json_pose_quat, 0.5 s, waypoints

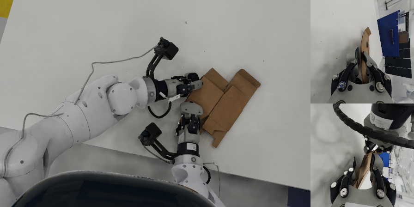R 429 -78 42, 95 8 -29, 30 -24 92, 40. L 501 -98 51, 35 -86 -38, -31 -49 82, 7. Camera 213 -16 1065, 21 3 -98, 13 -99 0
{"right": {"position": [0.429, -0.078, 0.042], "rotation": [0.342, 0.618, 0.512, 0.489], "gripper": 0.040}, "left": {"position": [0.501, -0.098, 0.051], "rotation": [0.504, 0.830, -0.041, 0.236], "gripper": 0.007}}

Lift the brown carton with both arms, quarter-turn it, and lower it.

{"right": {"position": [0.441, -0.093, 0.042], "rotation": [0.345, 0.617, 0.513, 0.487], "gripper": 0.000}, "left": {"position": [0.501, -0.097, 0.050], "rotation": [0.501, 0.831, -0.039, 0.239], "gripper": 0.000}}
